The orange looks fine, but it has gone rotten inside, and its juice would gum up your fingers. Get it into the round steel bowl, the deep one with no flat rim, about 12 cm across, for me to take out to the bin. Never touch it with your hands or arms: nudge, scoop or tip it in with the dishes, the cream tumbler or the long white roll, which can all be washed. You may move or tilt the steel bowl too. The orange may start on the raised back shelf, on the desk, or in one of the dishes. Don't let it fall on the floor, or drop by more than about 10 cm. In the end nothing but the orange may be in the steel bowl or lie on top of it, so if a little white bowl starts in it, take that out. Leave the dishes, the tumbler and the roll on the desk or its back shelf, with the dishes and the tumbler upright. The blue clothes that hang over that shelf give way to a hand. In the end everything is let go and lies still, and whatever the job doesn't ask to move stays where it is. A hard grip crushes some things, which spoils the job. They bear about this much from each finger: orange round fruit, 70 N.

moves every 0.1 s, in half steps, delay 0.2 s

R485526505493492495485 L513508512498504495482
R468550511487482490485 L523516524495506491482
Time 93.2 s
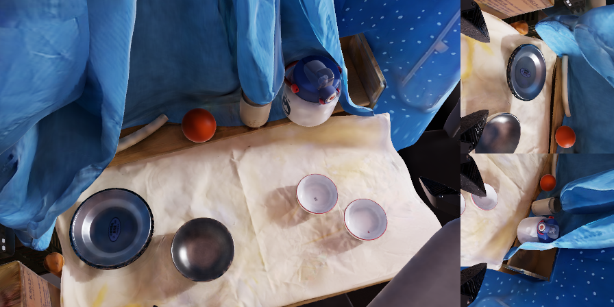C567 R579660322446557562575500566092e631620201 L454691265477554581596498529092e491624136

R462552515487480490488e563512594 L524514531495506491485e457530517
R461552517488480491480e556510598 L525512534496508490475e449530519
R461560512485478490485 L530516533495510491480
R462554513487480490488 L525514529497508492485
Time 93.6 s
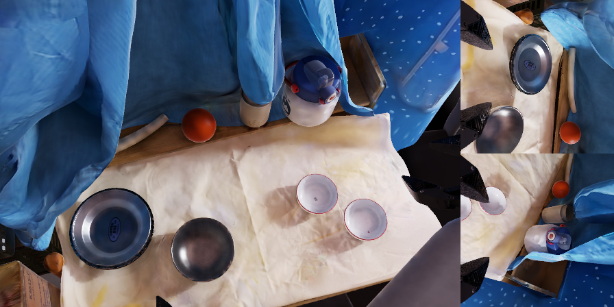C567 R575668324444564552569501572079e639622212 L458694268481558579596493528075e488627138

R462550515488480491481 L527514530496506490476
R460558514485478490484 L529518531494508489481e470534533
R462554515487480490488 L526514532495506491486e468530532
R461552517487480490481 L522516530494508493477
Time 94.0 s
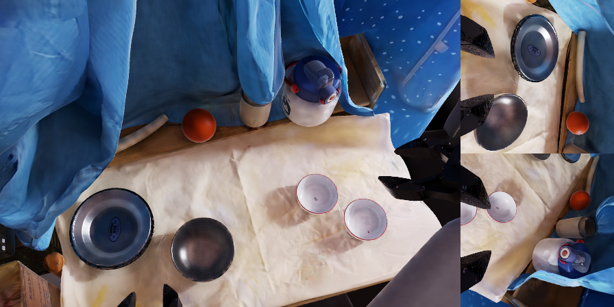C567 R567681326443574535557505582057e646625234 L464698274491563577597487522048e483634144

R462556513485480490484 L527516530496508490480
R466550514487482490488 L523514529497506490485
R477530508491488494495 L514508519498504495494
R483524506493490497484 L507502509
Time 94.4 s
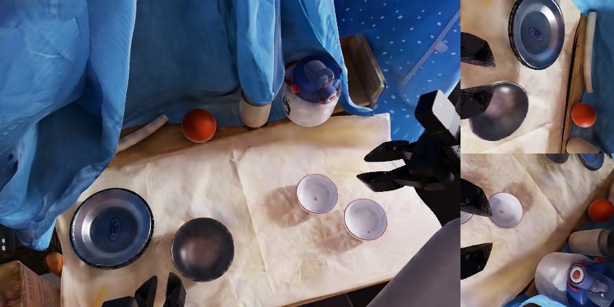C567 R560692329445581520545510589037e646626254 L469701280499566575597482518023e478640151

R483526506493490495485 L503500503
R484526509495490496488 Le484498498
R486520507495492496500 Le481496499
R489518506495494496500
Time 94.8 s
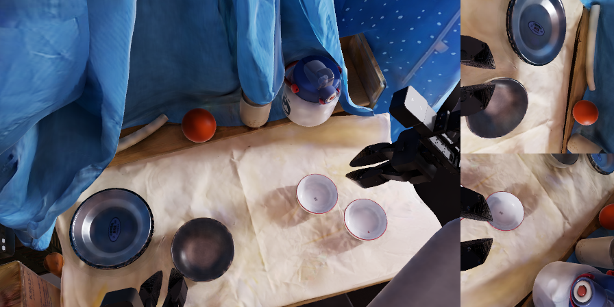C567 R556698330446583511539513591023e644626265 L470702282501567574597480517020e477642153

R491512505
R494510504499496497500
R495510502
R494508504498496499500
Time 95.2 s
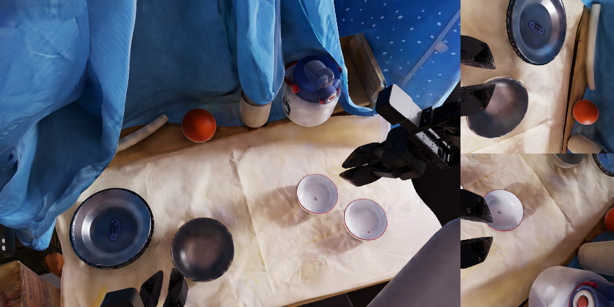C567 R554701330447585507536515592020e642627270 L470702282501567574597480517020e476641153

R494508504496496499500
R495508507
R498506506
hold
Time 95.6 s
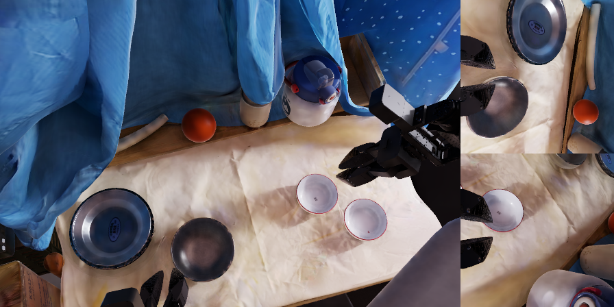C567 R553702331448585504534516593020e640627272 L470702282501567574597480517020e475641153

hold
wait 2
R489516500 L501510513
R480532501 L501522529
R475540499 L501528535
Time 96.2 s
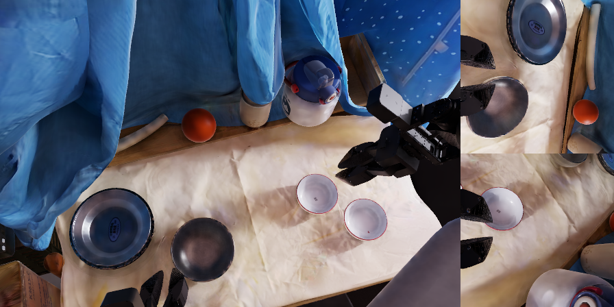C567 R552704331448585504534516593020e639627273 L470702282501567574597480517020e475642154

R474538500 L501528535499500502500
R474538500502498501500 L503530536
R475540503 L505528536
R487526501500500500480 L502518522498500499480
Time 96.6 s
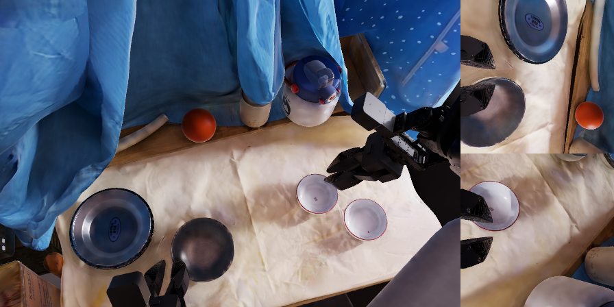C567 R548711332448585504533516593020e636631274 L470708288500567574597481517020e475646159

R496508500500500500480 L501504509498500499480e489504511
R499500502500500500487 L501498503500500500487e489500500
hold
hold
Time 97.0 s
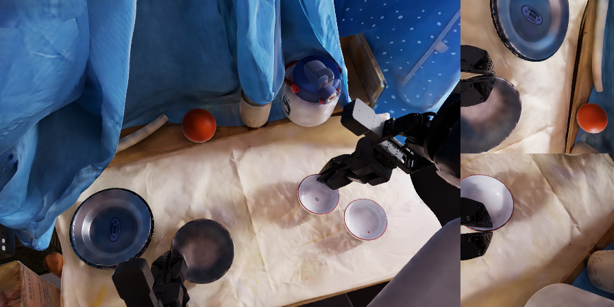C567 R545715332448585504533516593005e633633274 L470711292500568574597481517003e474648164

hold
R503488499 L500490500
R503476499 L501478498498500499498
R499458502503500499496 L499462502496498499498
R499450502 L496452505
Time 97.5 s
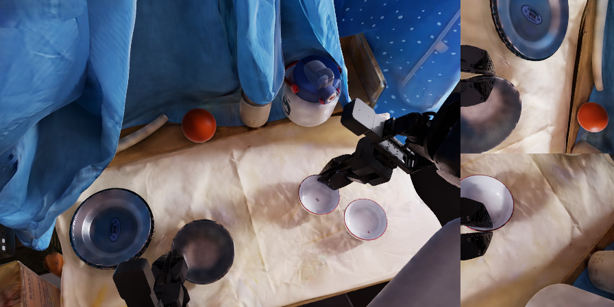C567 R545714331448585504533516593005e633633274 L471710292501568573597481517003e473648164

R497454503 L496462509e489502506
R499466504 L496484505e483498500
R499474502
R499476504
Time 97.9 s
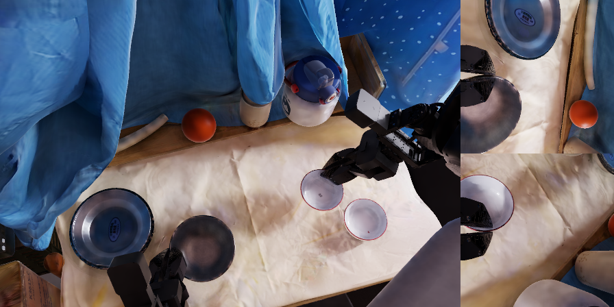C567 R545706331449586504533515593005e634632275 L471704292500569572597481518003e473648165

R499480504
R499482504
R499484504
R499484504
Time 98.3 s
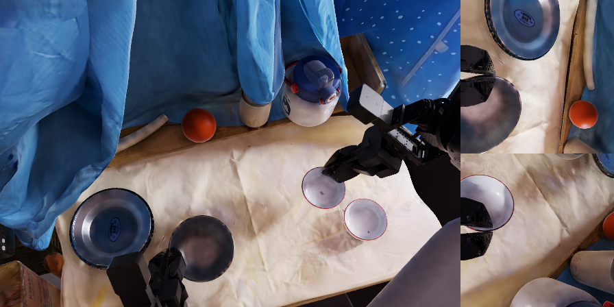C567 R545703331449586504533515593005e635631276 L470703292500569572597481518003e472648165

R497484501
R497486501 Le487498501
R499490504 Le487498501
R499494504
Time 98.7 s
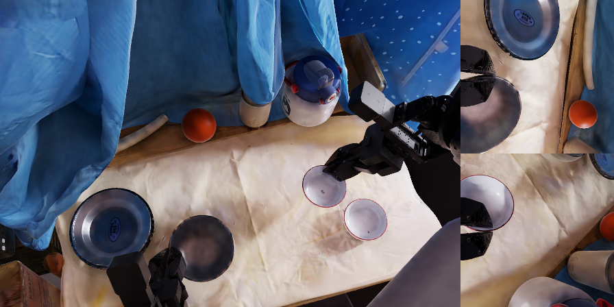C567 R545701331449586504533515593005e635631276 L471703292500569572597481518003e472648165

R499496502
R499496502
R499496502
hold
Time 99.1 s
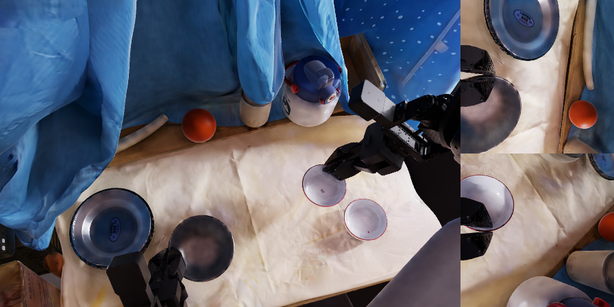C567 R545700332449586505533515593005e635631276 L470703292500569572597481518003e470648165

hold
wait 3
R480480507512498496496 L501502529
R458458513522494494496 L502504555498500499498
R441448513525490497496 L504500571
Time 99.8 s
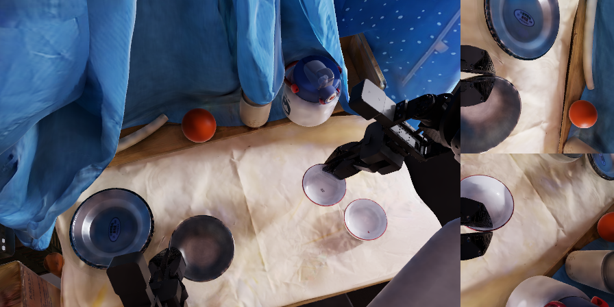C567 R545700332449586506533513593005e634631277 L470704293500569572597481518003e470648166

R443448514525492497496 L503500572
R445450514526492495496 L504502571498500499498
R443448514527492496496 L505502569e485514576
R443448514527492496496 L505500573e481510574
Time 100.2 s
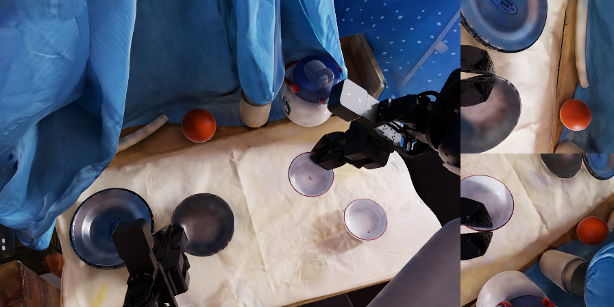C567 R536690335453586518529496596005e629632281 L471705305500570571597481518003e470653179

R442448511525490497496 L502504570499502502498
R443448514525492497496e459494544 L503504568
R444450516526492495496 L504504560497500501498
R441450517526490495496 L501508550
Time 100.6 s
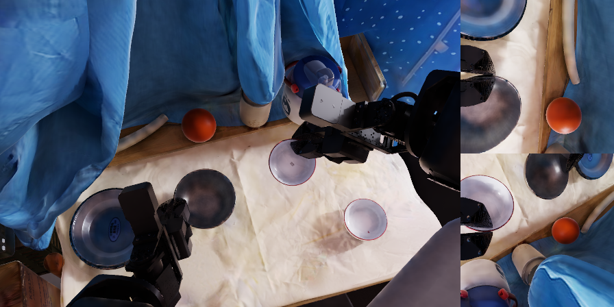C567 R526680339454583532524477594005e622633288 L471706318500571570597482518003e468655193

R443452518526492495496 L501508546e476494544
R447456524526492495496 L499512534e467492528
R448454539528494494496 L494518521
R447458537526494493496 L495520513
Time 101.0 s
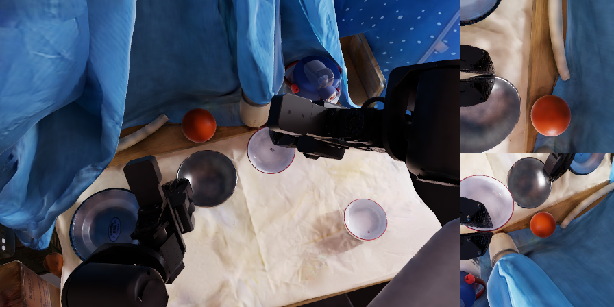C567 R516672341455579542519463591005e615629297 L472707328500572570596481519003e467655203

R447466537524492494496 L499510508500502500516
R447468546526492495496 L500502504500500500516
R445472545526492495496 L499500502500500500513e480494501
R464484524515496495496 L500502500500500500505e476494501
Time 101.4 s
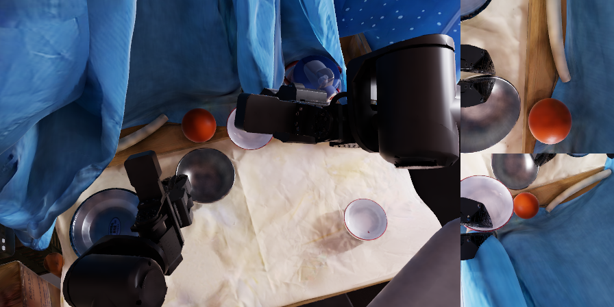C567 R505663350456571555513444582005e606621308 L471710331500572570597482518008e464654206

R465488529515496495496 L496502499
R455488542519494495496e467462528
R448484550524494494496e462454530
R452498554524496494496 L501490487
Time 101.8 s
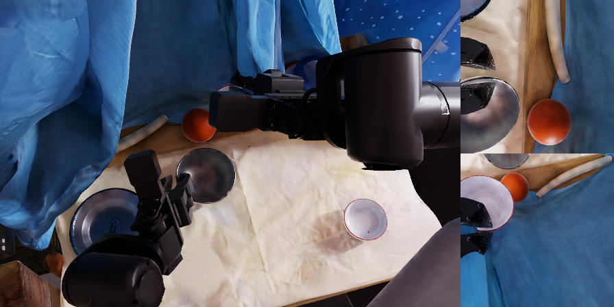C567 R497659357455564562508434574005e599616313 L470710331500572570597483518017e461653206

R452514554521494496496 L499478476e477494478
R460526551517494494496 L497474471e475494475
R465534549515496495496 L491474468499500502507
R464540548514498497496 L493474465500500500507
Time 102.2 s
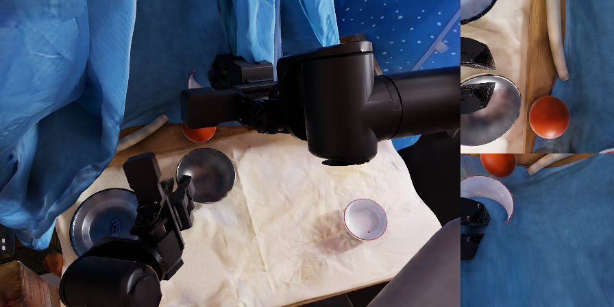C567 R487659368454555570503423564004e591610317 L471707328500572570597482518017e460653204

R465546549513498494496 L488470465500500500506
R477532532509498495496 L491482475
R492514514 L487474469500500500514
R497502503 L483470457500500500513
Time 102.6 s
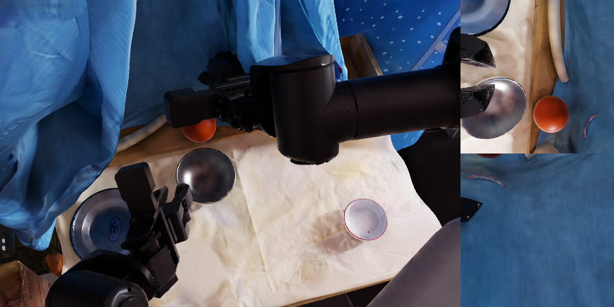C567 R480666377454550573500418557004e585610317 L470701322501572570597482518023e458652198

L478468457501498503510
L487482473
L492486477500500500514
L490484477498500499513
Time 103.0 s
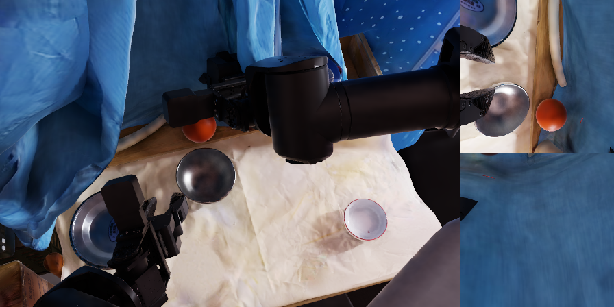C567 R480667378455550574500417556004e584610317 L467696315500572570597482518036e456652192

L487484478500500500510
L491486484
L493490484
L494492487
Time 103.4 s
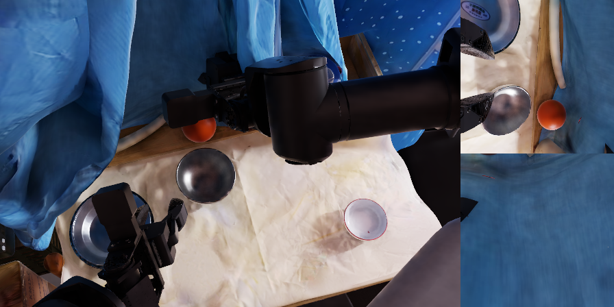C567 R479667378454550574499417556004e583610317 L466693312501572570597482518048e455651189

L494494489
L496494490
L497494490
L497494490
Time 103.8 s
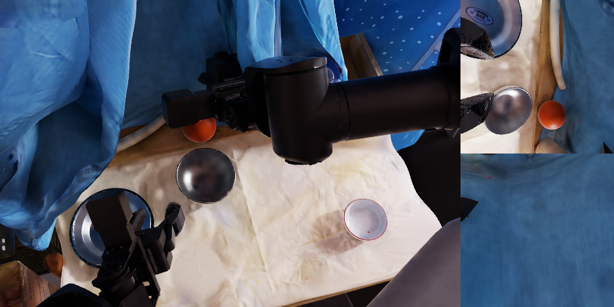C567 R479667378454550574499417556004e583610317 L465691309501571570597481518049e454650186

L497496490
L498498495
hold
hold
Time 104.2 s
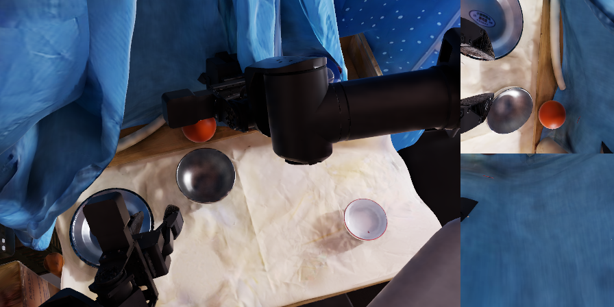C567 R479667378454550574499417556004e583610317 L465690308501571570597481518049e454650185

hold
R502526501
R502550501
R510574496496500500496
R509576493
R510550487
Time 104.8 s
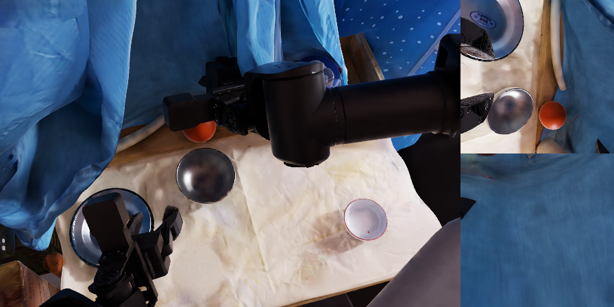C567 R479672378453549574500417555004e583612316 L464690307501572570597482518049e454650185

R507528473
R500510463
R499508459
R500504461
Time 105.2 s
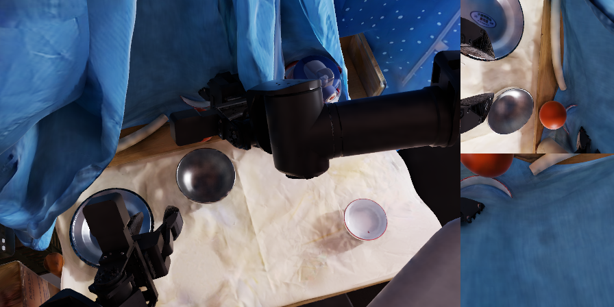C567 R480680376454549574500417556004e583616314 L464690307501572570597482518049e454650185

R499506459
R499506459e503524486
R500508457e501524486
R499496461
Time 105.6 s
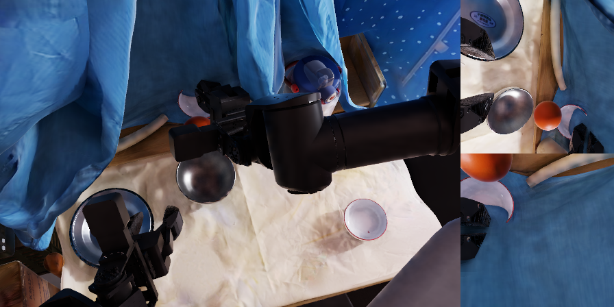C567 R480679369454549574500417555004e584618312 L464690307501572570597482518049e454650185

R499480470
R499446487
R500428496
R499444504
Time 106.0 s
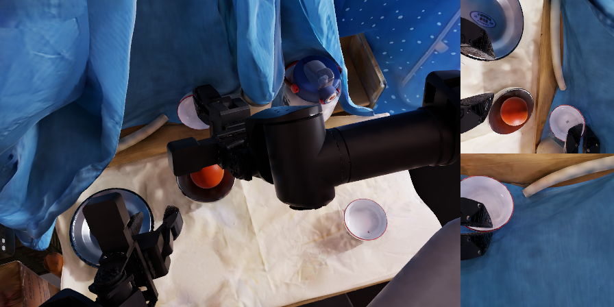C567 R480677363454550573499417556004e584620311 L464690307501572570597482518049e454650185

R499478502
R504504500
R504504500
R503504499
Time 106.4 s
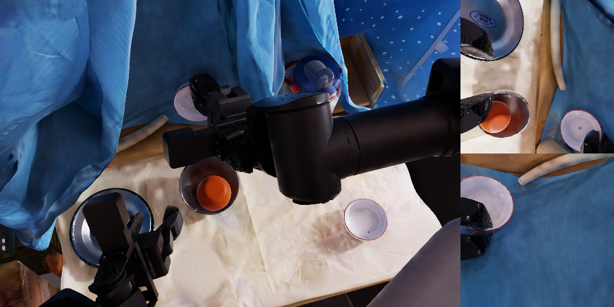C567 R480669363453549573500417556004e584618313 L464690307501572570597482518049e454650185

R504504500
R504504500
hold
hold
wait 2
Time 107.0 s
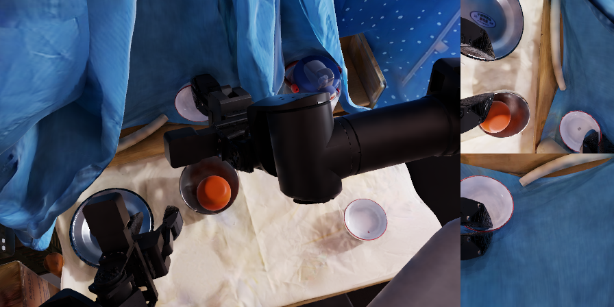C567 R480669363454550573500417556004e585617313 L464690307501572570597482518049e454650185

hold
R497510471500486500496
R495518442500472500496
R498518452501478498496
R499514454503478499496
R491514441502470501496
R499518454500476500496
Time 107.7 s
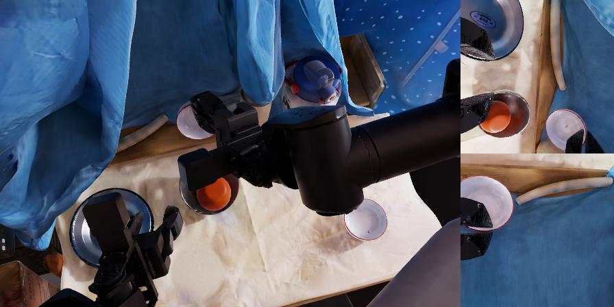C567 R479672354444550566492418556004e591616314 L464690307501572570597482518049e454650185

R499520465503482499496
R496522462502480501496
R498534473500486500496
R502536501
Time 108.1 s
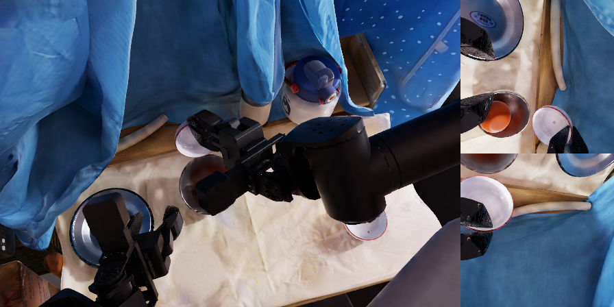C567 R478675346435549557485417554004e596613315 L464690307501572570597482518049e454650185

R497528512
R495524507
R494518509
R494518509
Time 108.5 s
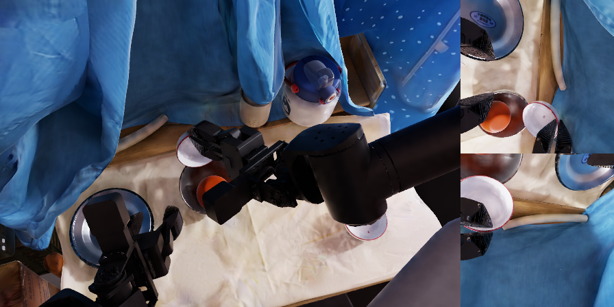C567 R478682344431549553482417553004e597614314 L464690307501572570597482518049e454650185

R495518507
R495516507
R497510503
R498504499
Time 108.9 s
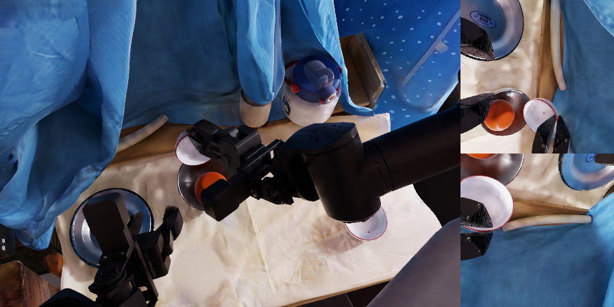C567 R477685346431549553482417553004e596615314 L464690307501572570597482518049e454650185

R504484495
R510466491
R516442493
R517428496
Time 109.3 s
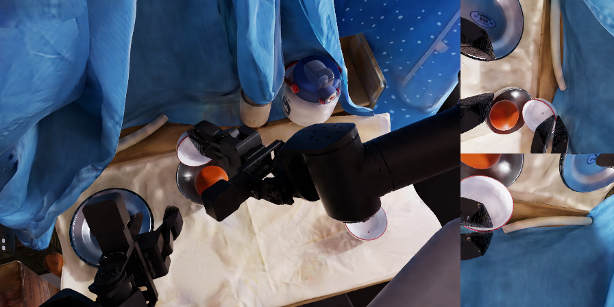C567 R478684345432550553481418553004e597614314 L464690307501572570597482518049e454650185

R509450499e522490500
R500478500e510504496
hold
hold
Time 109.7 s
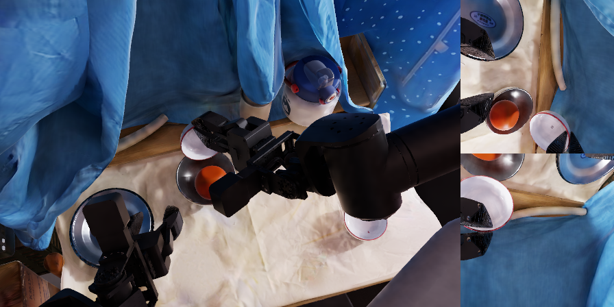C567 R481674344431549553481417553004e601611315 L464690307501572570597482518049e454650185

hold
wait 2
R527506496484504498496
R558512491469510496496
R569512493465512497496
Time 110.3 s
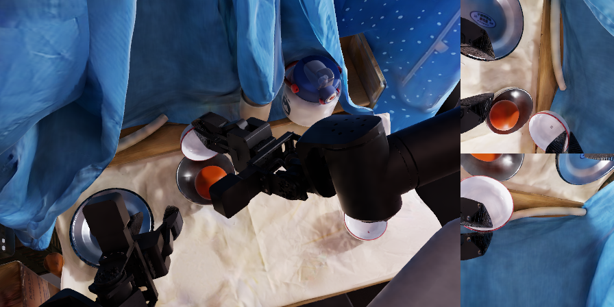C567 R481674344431549553481417553004e601612314 L464690307501572570597482518049e454650185

R567512488465512497496
R566516490463512496496
R565520489462512498496
R566524492464512498496
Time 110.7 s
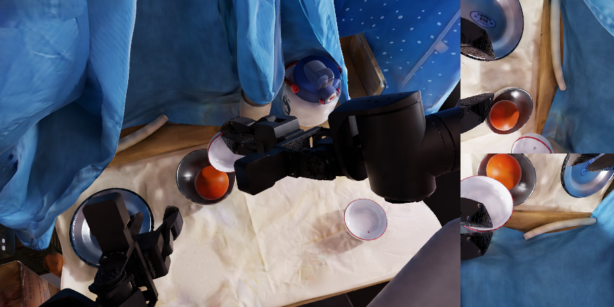C567 R494678342437564545484433572004e612608313 L464690307501572570597482518049e454650185

R568528491465512497496
R541518499479508498496e527500485
R539518500479508498496e524502484
R552530489469510496496
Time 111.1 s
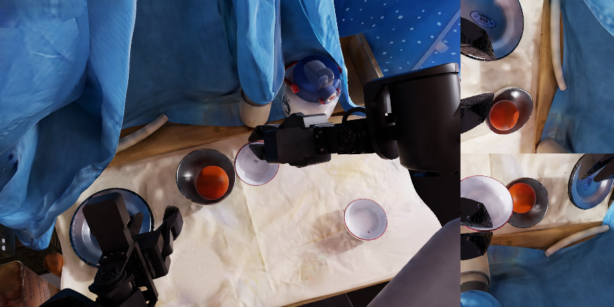C567 R508683339442576530489456589004e623605309 L464690307501572570597482518049e454650185

R544524498478510496496
R539522499479508498496
R549530490470510499496
R548528500477510497496
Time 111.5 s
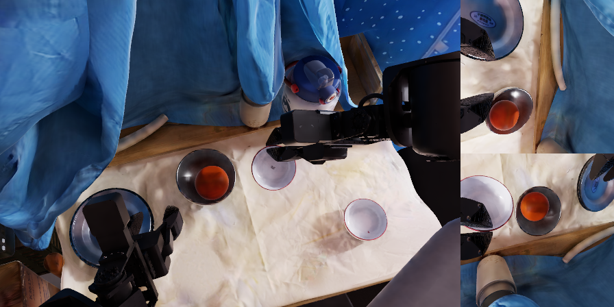C567 R516688337445581520493472596004e627604306 L464690307501572570597482518049e454650185

R542528497479508498496
R548534489473508498496
R551536497476508495496
R547538495477508497496
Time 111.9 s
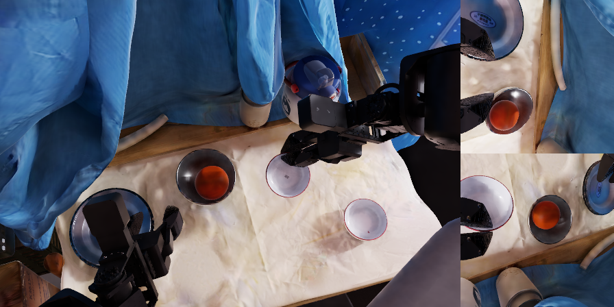C567 R525693335447584508498490599004e631603304 L464690307501572570597482518049e454650185

R549544490473510498496
R558548491474510494496
R546548493478508496496
R542554491479508498496
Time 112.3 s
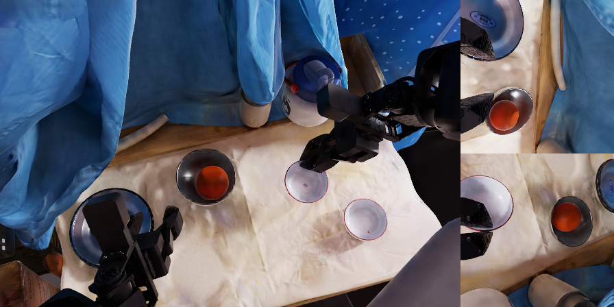C567 R535701334449586496504507600004e633603302 L464690307501572570597482518049e454650185

R529560492486504499496e493532491
R511556494494502500496e488536493
R496530494497500501514
R499512497500500500514
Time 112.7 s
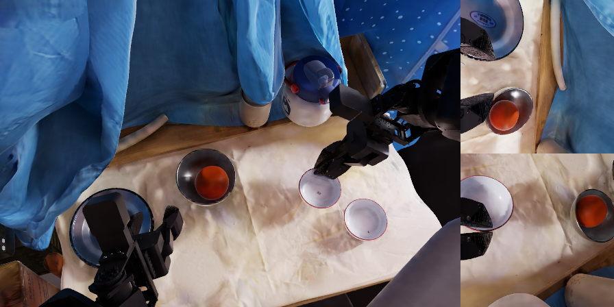C567 R542711333450586488508518598004e632606301 L464690307501572570597482518049e454650185

R498502499500500500512
R498502499500500500505
hold
hold
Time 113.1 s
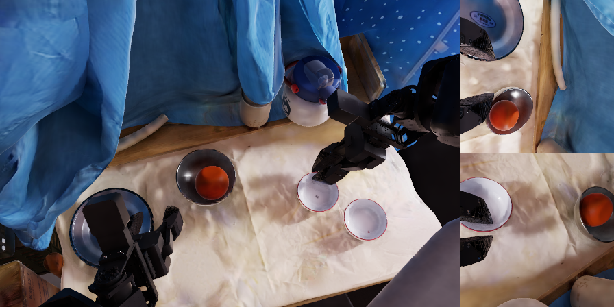C567 R542714333450586488508518598016e631608301 L464690307501572570597482518049e454650185

hold
hold
R514478503
R526456504
R526428510500502500514
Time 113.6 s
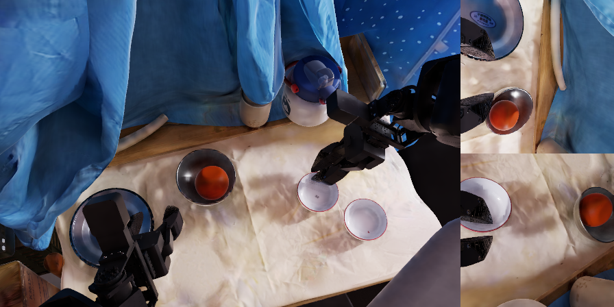C567 R542713333450586488508518598017e632608301 L464690307501572570597482518049e454650185

R517412511502500501514
R507398509503500503530
R505394509501500503523
R500432506502500501516
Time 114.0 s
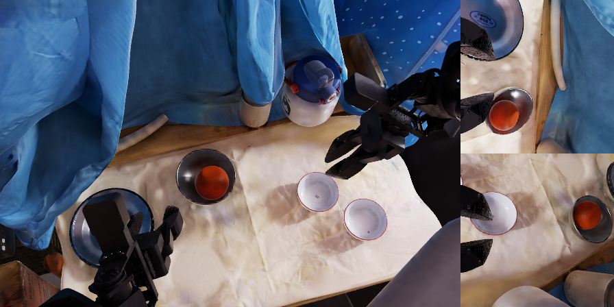C567 R547700333450586487508519598030e637601299 L464690307501572570597482518049e454650185

R496472509504500501506
R498496499
hold
hold
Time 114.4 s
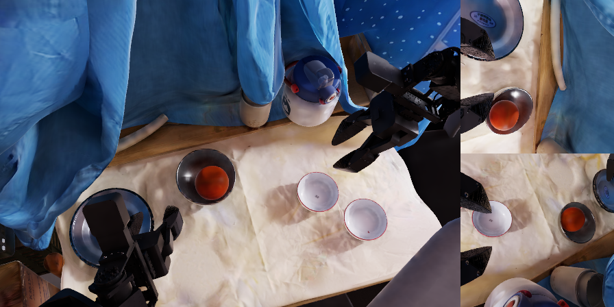C567 R547689334450586488508518598049e640596298 L464690307501572570597482518049e454650185

hold
hold
hold
hold
